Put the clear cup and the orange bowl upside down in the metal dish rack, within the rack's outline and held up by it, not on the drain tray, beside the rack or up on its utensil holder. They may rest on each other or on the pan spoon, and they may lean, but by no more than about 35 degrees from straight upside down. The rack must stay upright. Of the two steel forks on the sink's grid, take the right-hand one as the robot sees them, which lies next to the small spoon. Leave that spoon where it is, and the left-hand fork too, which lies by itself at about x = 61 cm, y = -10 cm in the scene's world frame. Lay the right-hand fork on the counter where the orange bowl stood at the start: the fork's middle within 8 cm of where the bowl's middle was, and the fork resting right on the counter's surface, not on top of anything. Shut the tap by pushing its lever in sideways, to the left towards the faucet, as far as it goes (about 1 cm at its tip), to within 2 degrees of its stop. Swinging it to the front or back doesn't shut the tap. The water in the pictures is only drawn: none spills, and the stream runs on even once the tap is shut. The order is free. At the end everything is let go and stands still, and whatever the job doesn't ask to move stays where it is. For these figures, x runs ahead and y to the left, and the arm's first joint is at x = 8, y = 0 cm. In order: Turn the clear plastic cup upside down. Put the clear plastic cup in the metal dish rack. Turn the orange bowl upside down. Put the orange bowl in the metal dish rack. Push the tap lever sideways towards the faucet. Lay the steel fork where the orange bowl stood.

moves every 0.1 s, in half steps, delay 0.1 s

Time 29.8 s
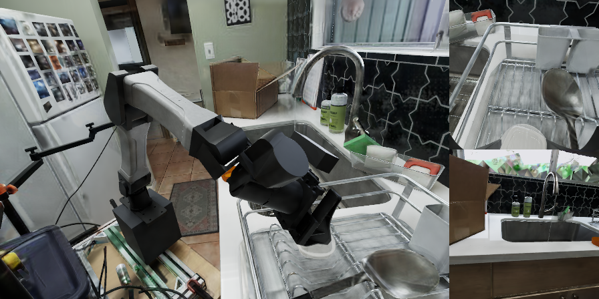C526 R531585326581556516520499402054

R494532515504496501500
R494532515504496501500
R496532515504496501500
R495526517505496503500
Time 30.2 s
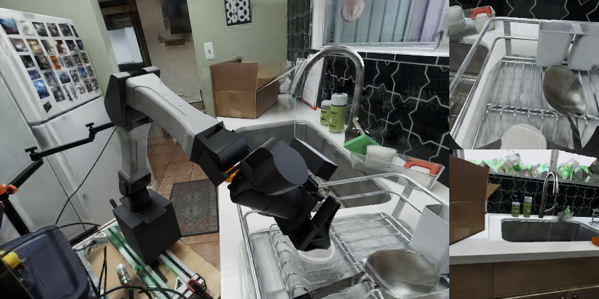C526 R531587326581556516520498402054

R495520517505496503500
R494516515504496501500
R494514515
R494514515504496501500
R494514515504496501500
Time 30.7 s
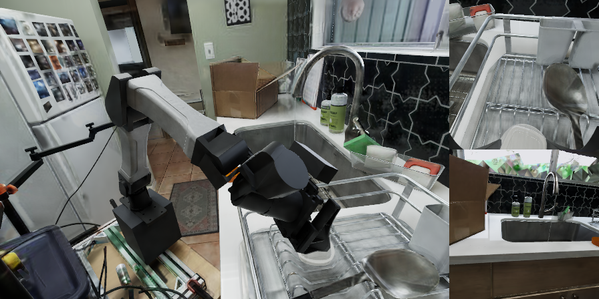C526 R530589327581557517521499402054

R496510513
R499504508
R499504504
hold
